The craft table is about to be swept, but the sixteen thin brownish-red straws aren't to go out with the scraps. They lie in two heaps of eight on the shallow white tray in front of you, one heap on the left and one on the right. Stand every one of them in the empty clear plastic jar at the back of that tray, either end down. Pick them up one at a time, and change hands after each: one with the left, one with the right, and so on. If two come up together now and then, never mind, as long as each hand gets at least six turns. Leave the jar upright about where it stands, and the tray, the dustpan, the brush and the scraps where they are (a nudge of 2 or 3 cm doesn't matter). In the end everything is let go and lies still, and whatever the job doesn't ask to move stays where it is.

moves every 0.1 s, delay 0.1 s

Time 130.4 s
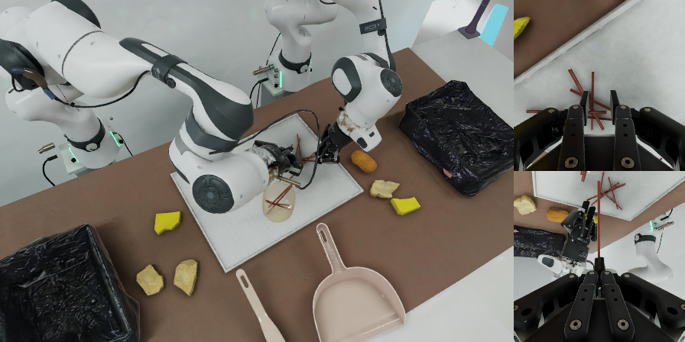C559 R521679375543562566417499555002e395620399 L549733403466594501497500400027e544608501

hold
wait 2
R499512497
R497522495
R496536492
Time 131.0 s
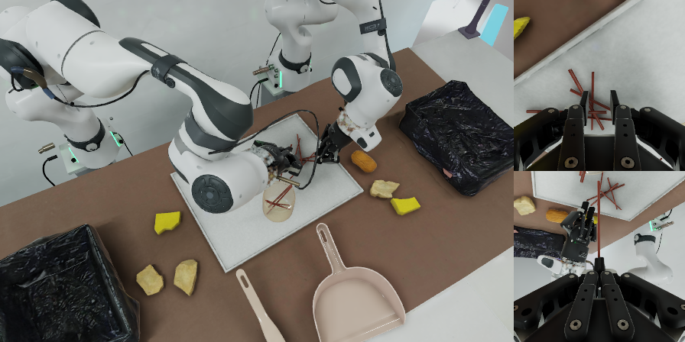C559 R521680375543562566417499555002e395620399 L549733403466594501497500400027e544608501

R496545490
R499539491498499498498
R501539490
R502537490
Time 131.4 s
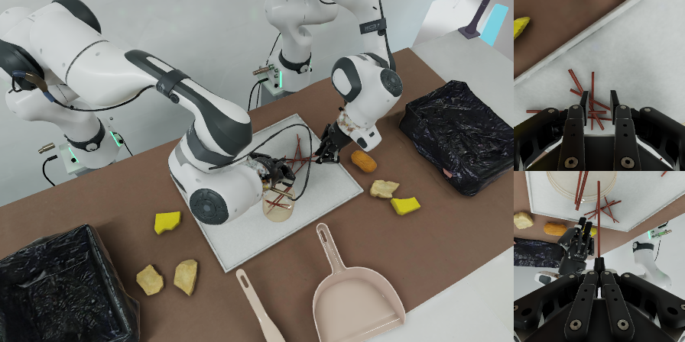C559 R517692373542563565417498555002e396621398 L549733403466594501497500400027e544608501

R502535490
R503526491
R504522492
R504519492
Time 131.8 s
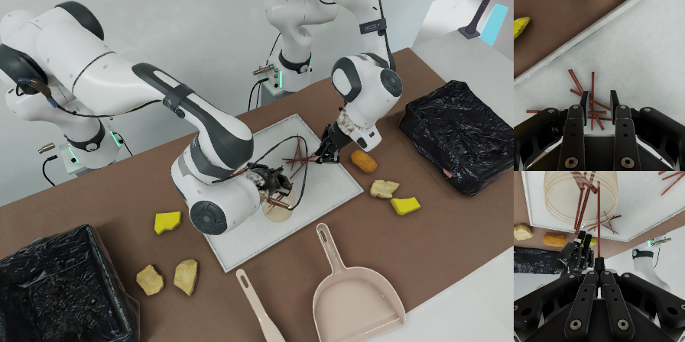C559 R516700372542564565416498555002e397622397 L549733403466594501497500400027e544608501

R504518492
R504518492
R505516492
R506513493
